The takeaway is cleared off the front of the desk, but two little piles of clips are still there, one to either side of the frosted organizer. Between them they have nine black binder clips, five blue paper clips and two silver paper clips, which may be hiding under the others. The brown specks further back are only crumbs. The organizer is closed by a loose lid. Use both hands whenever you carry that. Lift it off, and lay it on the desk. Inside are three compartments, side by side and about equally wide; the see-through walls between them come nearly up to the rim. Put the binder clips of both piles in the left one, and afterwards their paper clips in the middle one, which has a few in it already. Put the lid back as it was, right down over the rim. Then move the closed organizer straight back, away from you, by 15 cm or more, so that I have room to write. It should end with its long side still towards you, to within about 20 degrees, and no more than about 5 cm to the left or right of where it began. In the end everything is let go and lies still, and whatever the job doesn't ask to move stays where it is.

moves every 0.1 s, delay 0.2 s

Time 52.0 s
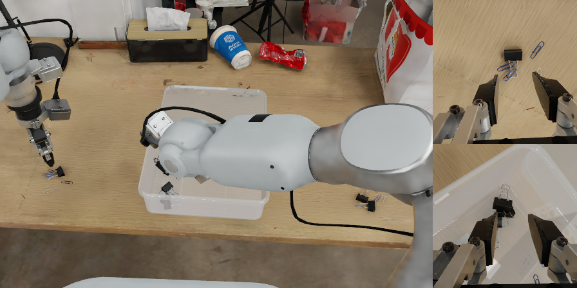C549 R478699418484579559568466565034e558595331 L410701415499600500550500414035e410596329

R510469484497496498500
R520478488497496497500 Le506495501
R530489490496496497500 Le507494502
R537494494496497497500 L496499500
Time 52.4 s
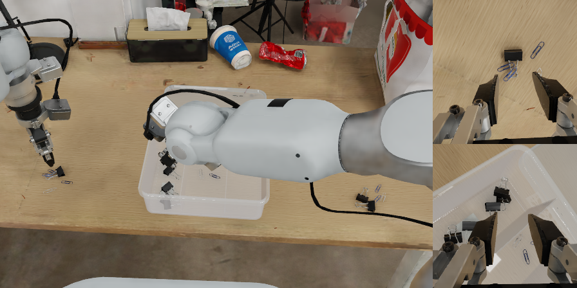C549 R481689411483583554564467570034e565587327 L411701415500600500550500414035e410596329

R537497495496497497500e513478487
R537499495496496497500e509476486
R540498498496496496500
R540499498496497496500
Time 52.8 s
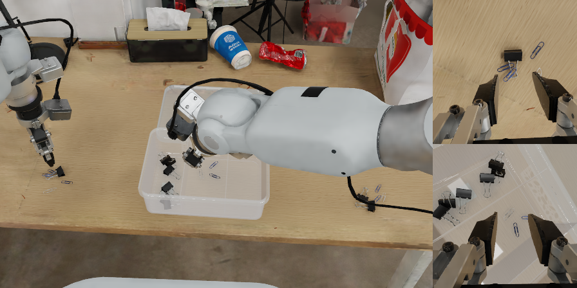C549 R494687407483586547558471576034e573580322 L411701415499600500550500413035e412595329

R539499497496497496500
R538500496496497496500e503481487
R538500497496497497500e499479487 Le507496502
R540499498496496496500 Le507495502
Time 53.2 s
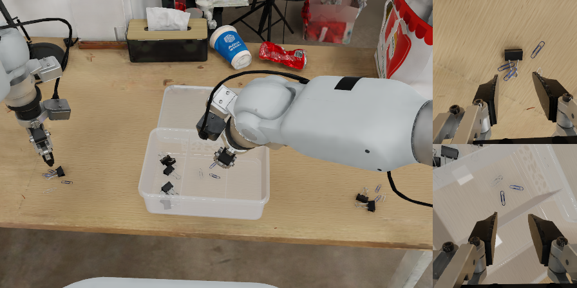C549 R509687405484590540553473581034e578575318 L410701415499600500550500414035e412595329

R539499498496497496500 L497500499
R539497499496497497500
R538498498496497497500e501488491
R539498500497498497500e499488492
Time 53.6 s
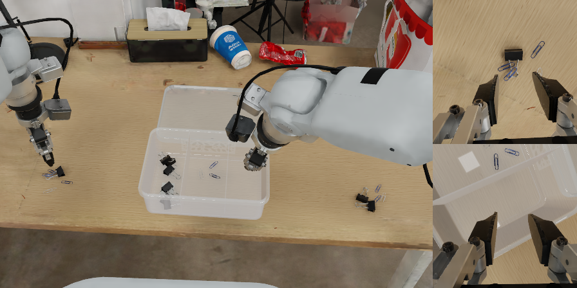C549 R523687402486593533546477586034e579570314 L411701415499600500550500413035e414594330

R540500499497497496500
R539501498496496496500
R539502499496497497500
R537504500496497497500 Le506497502
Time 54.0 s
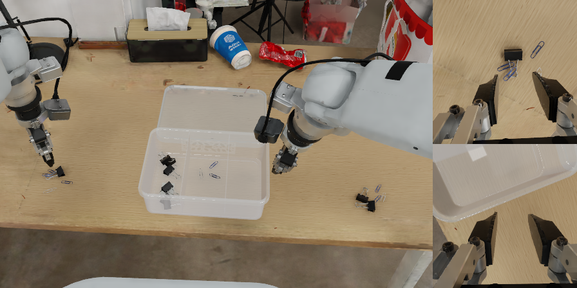C549 R538688400488596526540481589034e581567311 L410701415499600500550500414035e414594330

R539507499496497497500 Le507497502
R537509498496497497500 L497500500
R538510497496497497500
R537509497496497497500
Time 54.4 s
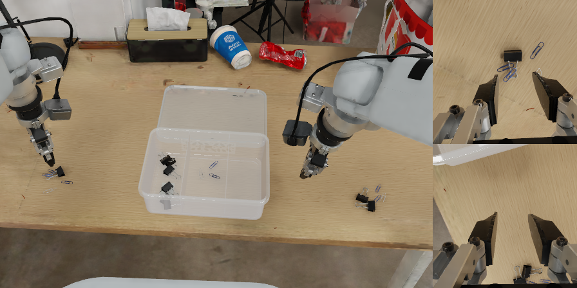C549 R552690398490598520534485593034e583568310 L411701415499600500550500413035e415593330

R538509497496498497500
R537509497496497496500
R538510497496497496500
R537509497496497497500e510513504
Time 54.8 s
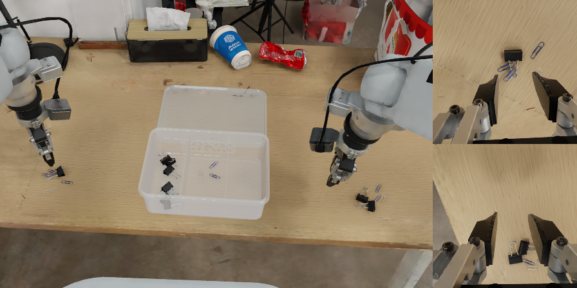C549 R566693396493599513529490595034e586570311 L411701415499600500550500414035e415593330

R537509497496497497500e512514504
R531508498496497498500
R526507499497498498500 Le505497501
R523506500498499498500 Le506497501
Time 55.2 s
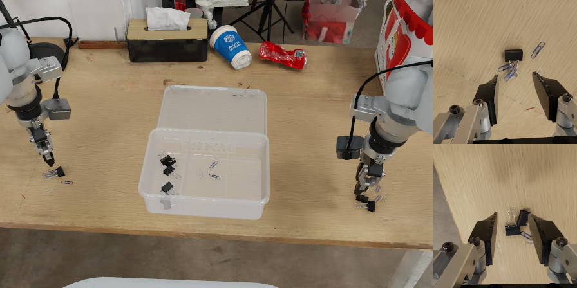C549 R580697394497600506523495597034e589575312 L411701415499600500550500414035e416593330

R519505499498499498500 L498500500
R515504499498499499500
R513503499498499499500
R512502499
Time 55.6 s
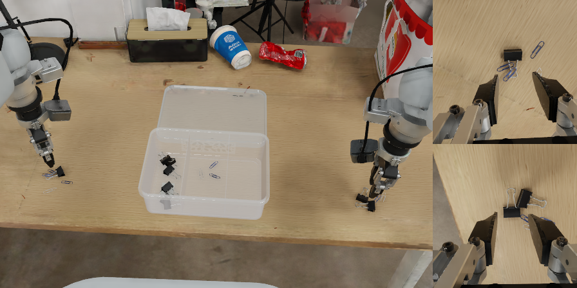C549 R587699393499600503520498598034e590577313 L411701415499600500550500413035e417593331

R510502500499499499500
R509502499
R509502499
R509502499499499499500
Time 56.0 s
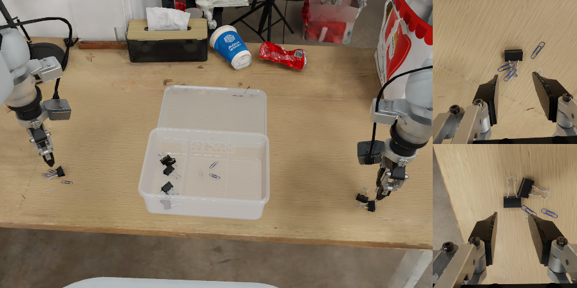C549 R591700392499600501519499598034e590579314 L410701415499600500550500414035e417593331

R507501500
R504501500
R501500500
hold
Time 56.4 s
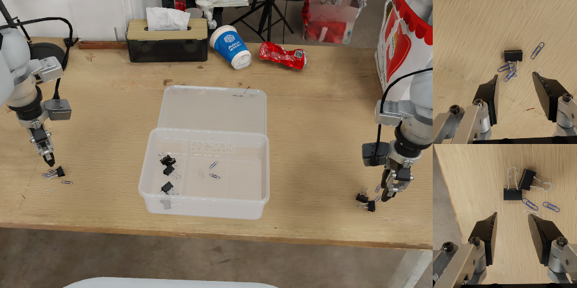C549 R593701392500600500518500598034e590580315 L411701415499600500550500414035e417593331

R497508501 L503508502500501500500
R493517502 L506517504500503500500
R492523500 L507524503
R493523501 L505524502500502499500
R496519501 L503520501
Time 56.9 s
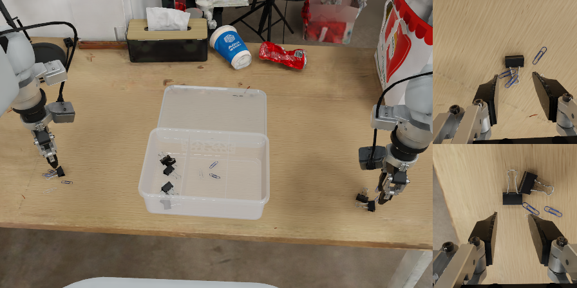C549 R592705392500600500517500598034e590582316 L412705416499600500548500412035e418595332

R497516501 L501517501
R498511501 L500512500
R498508501 L500509500
R498503501500499500465 L501505500500500500466
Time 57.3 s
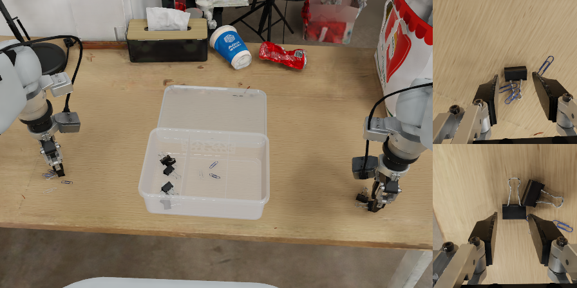C549 R591712392500600500518500598034e589586318 L413712416500600500547500412035e419600333

R498500502500499500465 L500503500500500500466
R499499502501500500476 L501501501500500500477
R499499501501500500477e504501498 L501501500500500500478
R499499499500500500477 L500501500500500500478
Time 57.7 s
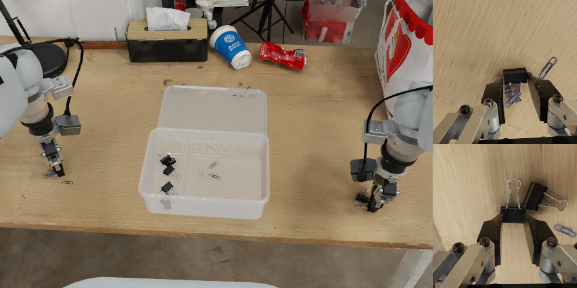C549 R591714393500600500517500599024e589587319 L413713416500600500547500412023e419601333

L500501500500500500478
R499492501 L500498500503500493490
R500485501 L500494499507500487490
R500476501 L497493498508499486490
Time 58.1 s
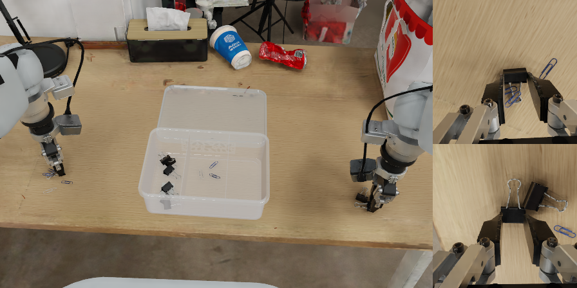C549 R591713392500600500517500599024e590587318 L414713416502600501546500411023e417600333

R501474500 L501493498507499487490
R501475500 L503494499506500489490e474498485
R501486500 L501496499503500495490
R501496499 L502495500504500492490
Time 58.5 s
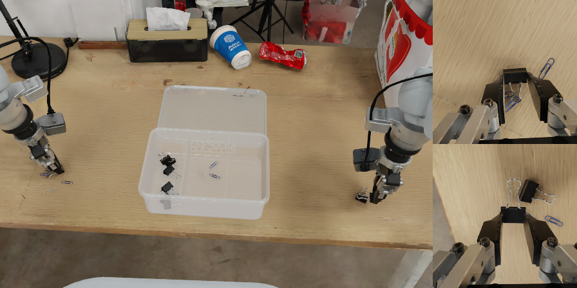C549 R590705393500600500517500599024e590583316 L413711416520597511547500412023e406598327

R502501498 L503492501508500487490
R502501499 L496491499509499484490
L500491498509500484490
L501491499505500491490
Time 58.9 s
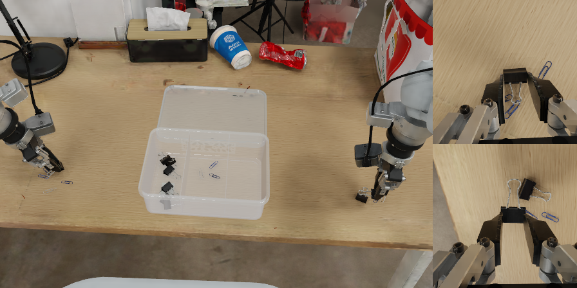C549 R590702393500600500517500599024e590581315 L413709416534592519547501412023e397598323

L499494498
L503491500e496499496
L501490501e496498496
L501490501
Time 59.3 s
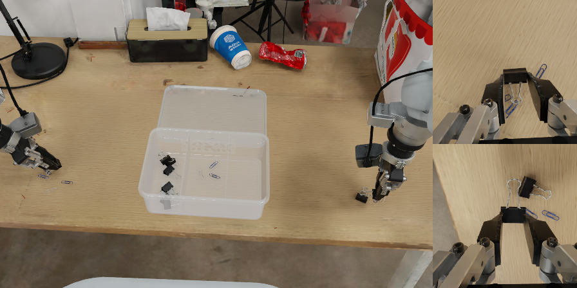C549 R591702393501600500517500599024e590581315 L413706416543587523547500412023e391599319

L500491500
L500494500
L499497500
hold
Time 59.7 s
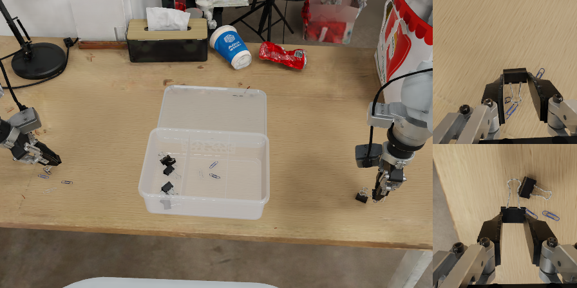C549 R591702393500600500517500599024e590581315 L414703416544587524547500412023e390598318

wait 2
R498499500 L513494497499503503490
R496498500500499500490 L526489495498506506490
R495498500 L532487497499507505490
R492497501501497500490 L531488496499507506490
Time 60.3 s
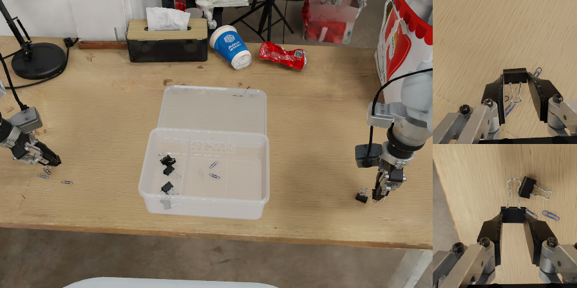C549 R591702393501600500517500599024e590581315 L416701415542588522545501411023e391596318

R489497501501497500490 L530489493498507507490
R488496501501497500490 L534487495498508506490e513485503
R488496501501497499490 L532487495499508506490e513488503
R487495501502496499490 L535487495499508506490
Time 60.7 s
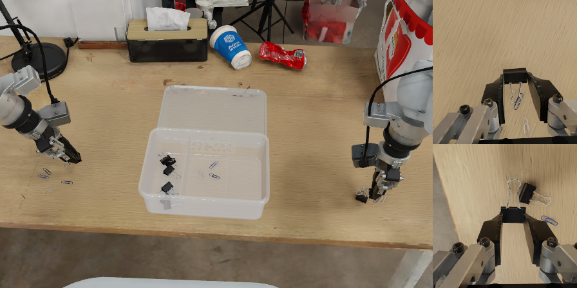C549 R588702393501600501515499599024e589580315 L428697413535592516536503407023e397589319

R486495501502496500490 L536486496499508506490
R486495501501496500490 L534487495498508507490
R485495502501495500490 L533487494498508507490
R484495502502495500490 L533487495499507506490e519490505
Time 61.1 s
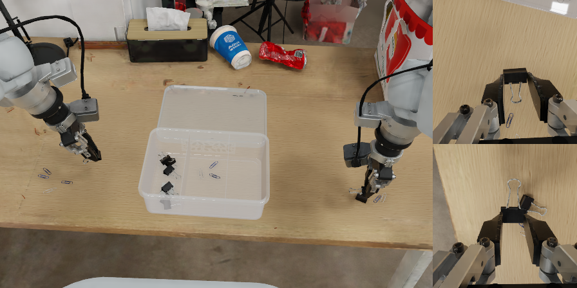C549 R584700393501600503511497599024e588578315 L441692411528595511526504403023e404583321

R483494501502496499490 L533489495499507507490e519493506
R481494500502495499490 L537491495498508507490
R481494501502495500490e498496498 L537492495498508506490
R482494501501495500490e499497498 L533495496499507506490
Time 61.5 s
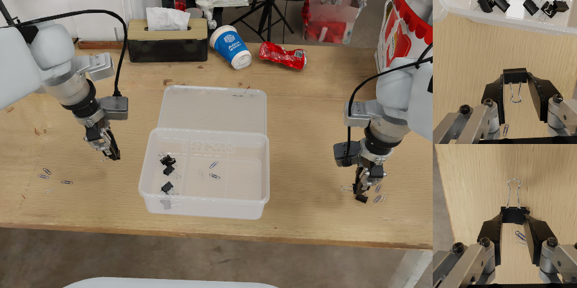C549 R579699394502600505505495600024e586576314 L453688408519598506515504401023e413579323

R481493501502495500490 L533496497499507507490
R481493501502494499490 L535497496499508506490
R478493501502494499490 L531507497499508507490e523509511
R476492502502493499490 L528517497498508508490e523517514
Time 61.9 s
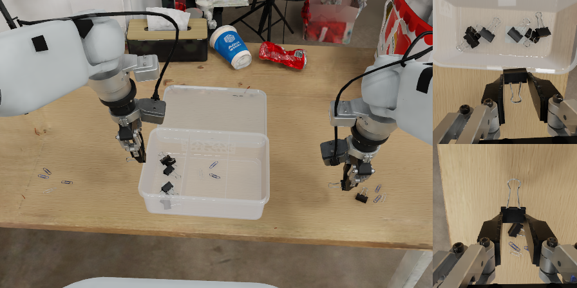C549 R572697395502600508498492600024e585574314 L467686405510599503504502400023e425577326

R480493501502494500490 L528519495497507505490
R478493502502494500490e498496498 L515525498499504503490
R476492501503493499490 L502532501
R477493501502494500490 L499531499e495522508
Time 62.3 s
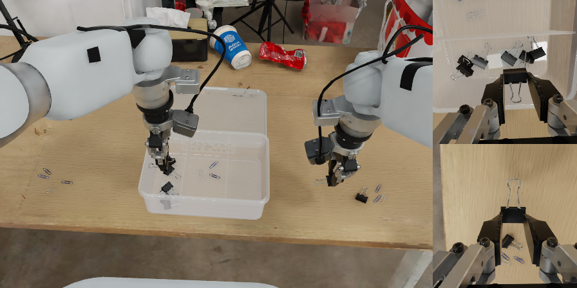C549 R565694396503599511490490599024e582572314 L477692403501600500494501400023e434582330

R475492500502493499490 L500529498e494523508
R471491502503491499490 L503529499
R463489502504490499490e494497500 L501520499499501500514
R463490502504490499490e496499501 L500508499499501500512
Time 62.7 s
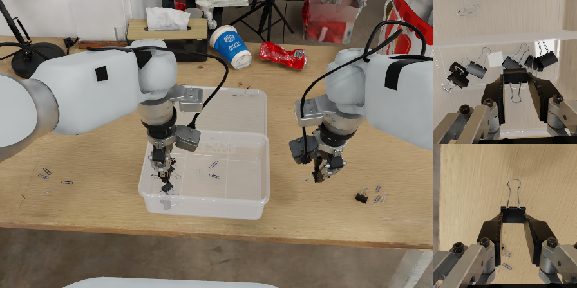C549 R556691397503599514481487597024e580570314 L477703404500600501493501400023e434588333

R464492501503491500490 L501485501500500500510
R469495501503491499490 L500470501e492489495
R474496501502492499490 L501464503e491487494
R473497500502493500490e498505504 L497466502
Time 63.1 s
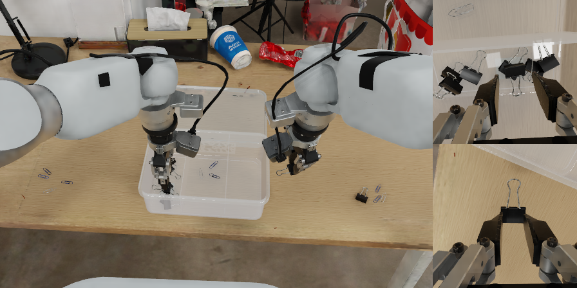C549 R543688399502598520469482593024e577569314 L477704403499600499493499400034e434590333

R471497502503492499490e500507505 L490467501
R471500500502493500490 L487468502
R467501499502492500490 L478482502501500500485
R464501501503490499490 L468494502501500500485
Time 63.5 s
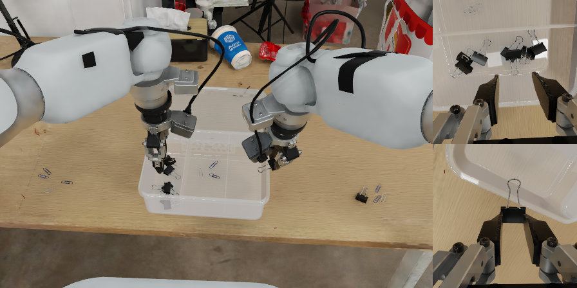C549 R533686401501597524459479589024e575570316 L475690403500600500493500400034e430585331

R462500501504489499490e492509508 L462499502500500500490
R462500501504490499490e495513509 L464501502
R460501499503490500490 L463503502
R461501500503490499490 L463505502
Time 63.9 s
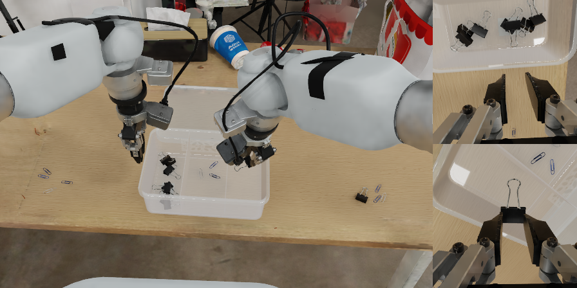C549 R520686403500596529447475581024e570572318 L463687405500600500492500400020e423582328

R462500502503490499490 L464508502
R462500503503490499490e491516511 L465511502
R463500503504490499490e494519512 L465514501
R460501501503491501490 L465515502
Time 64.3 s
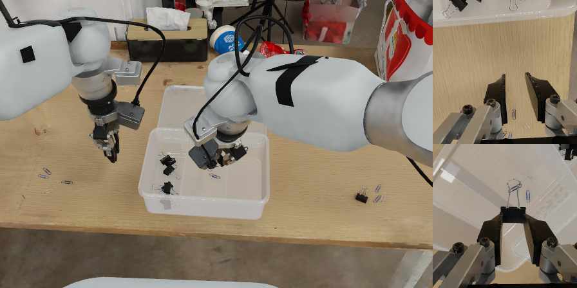C549 R505686404498594533436473572024e565575321 L449689406500600501492501400020e416584327

R461500501503490500490 L464515502e484514499
R461499502504490499490e485515509 L464515502
R464505504504490499490e488522511 L467515501
R462512503503490500490 L467515502
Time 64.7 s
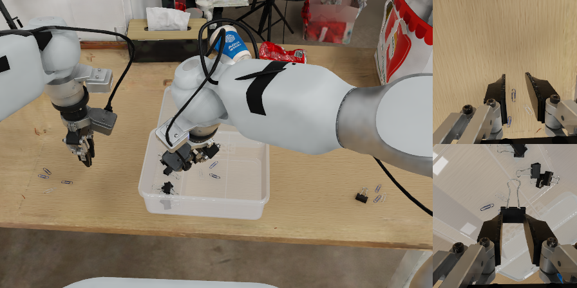C549 R491686406494592538426470561024e560580325 L434694407500600501492501400020e410588326

R467514504503490499490 L467514502
R479522507502493499490e491529511 L470513502
R491531511501497499490e498538512 L472512502
R494533506499499501490 L476511501
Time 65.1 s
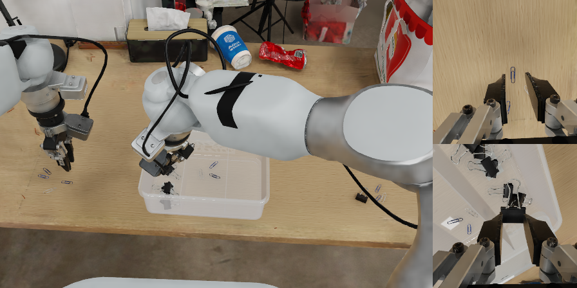C549 R478689409490590542418469548024e554588329 L422700409500600500492500400020e406592326

R494529506 L486506500
R494528508 L495502500
R498520505499500500514e498524505
R500508501499500500512e503515503
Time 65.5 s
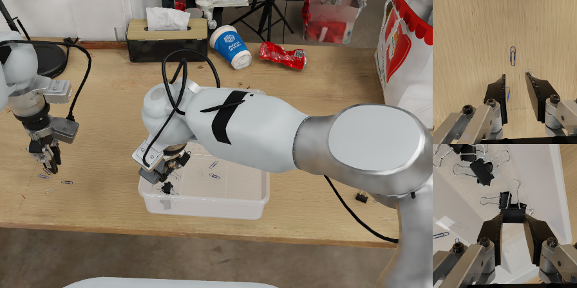C549 R476701413489590542418468547024e553599332 L416702409500600500493500400020e404595326

R497500499499500501510
hold
hold
R498500498
